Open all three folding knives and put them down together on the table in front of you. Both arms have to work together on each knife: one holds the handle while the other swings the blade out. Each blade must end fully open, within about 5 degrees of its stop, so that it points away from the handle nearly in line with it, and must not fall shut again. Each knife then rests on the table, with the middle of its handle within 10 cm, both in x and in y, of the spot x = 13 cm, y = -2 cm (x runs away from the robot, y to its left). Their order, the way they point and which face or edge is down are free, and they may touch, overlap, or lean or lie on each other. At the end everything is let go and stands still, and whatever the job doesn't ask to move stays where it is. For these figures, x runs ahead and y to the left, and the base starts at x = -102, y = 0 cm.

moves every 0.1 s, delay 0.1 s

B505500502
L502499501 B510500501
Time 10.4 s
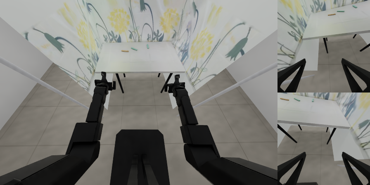C560 R571634349506556583599487501099e579608232 L437631351489553584599516503099e433607234

L502499502 B515500501
L501499502 B519499500
B520499500
B521499500
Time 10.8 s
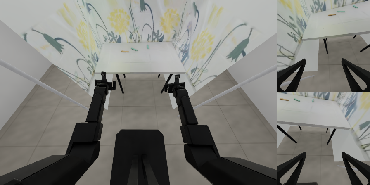C560 R573632348507556583599487501099e580605231 L439628352489553584599516502099e434605234

B520499500
B520499500
B520499501
B520499500
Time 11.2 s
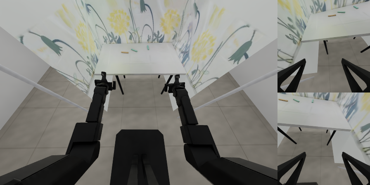C561 R571629347507556583599487501099e578602230 L437625350489553584599516503099e433602233

B521499500
B521499500
B521499500
B521499500
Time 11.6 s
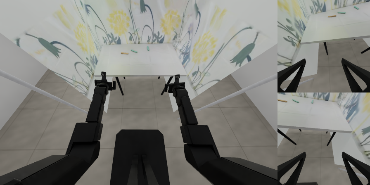C560 R570634350507556583599487501099e577608233 L436631354489553584599516502099e432607236

B520499501
B520499501
B520498500
B520498500
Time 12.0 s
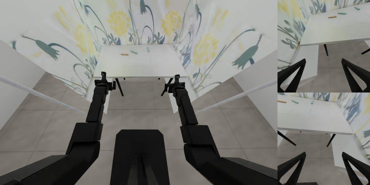C561 R572635346508556582599487500099e578608229 L438631351490553584599516502099e432608233

B520498500
B521499500
B521499500
B521499500
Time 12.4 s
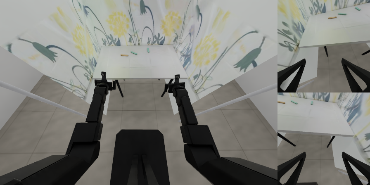C560 R569634350506556583599487502099e577608233 L435631353489553584599516503099e432607235

B521499500
B520499500
B520499500
B520499500
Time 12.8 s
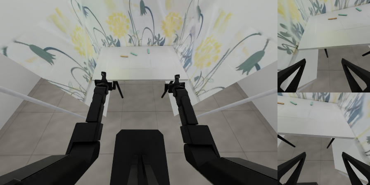C560 R571628348506556583599487502099e579602232 L437625351488553584599516503099e434601233

B520499500
B520499501
B520499500
B520498500
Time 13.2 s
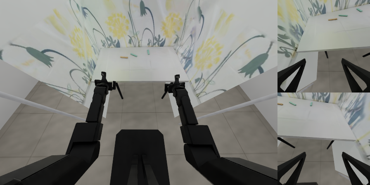C560 R571632349509556582599487499099e576606232 L437629355491553584599516500099e430605237

B520498500
B521498500
B521499500
B521499501
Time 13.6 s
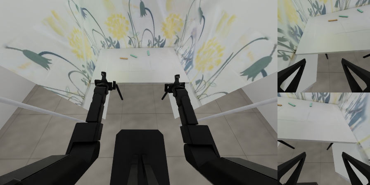C561 R573634346507556583599487500099e579607229 L439631350490553584599516502099e433607232

B521499501
B520499500
B520499500
B520499500
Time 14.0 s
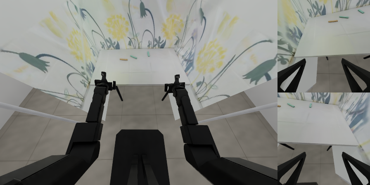C561 R571635346508556582599487500099e577608229 L437631351490553584599516501099e431608234

B520499500
B520499500
B520499500
B521499500
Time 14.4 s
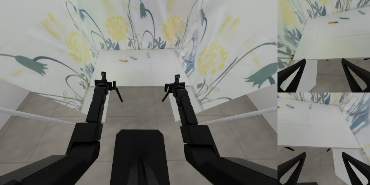C560 R566635350506556583599487502099e574609233 L432632352489553584599516503099e429608235

B521498500
B521498500
B521498501
B520499500
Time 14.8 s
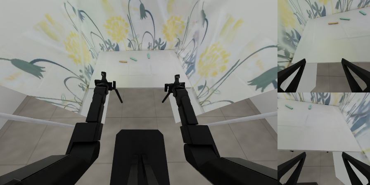C560 R571633350507556583599487500099e577607233 L437630354490553584599516502099e432606236

B520499500
B520499500
B520499500
B520499500
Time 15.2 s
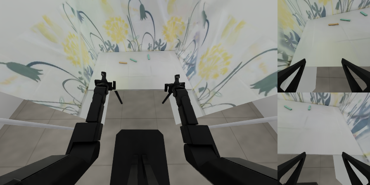C561 R570633346506556583599487502099e578607230 L436630348488553584599516504099e433606231

B521499500
B521499500
B521499501
B520499501
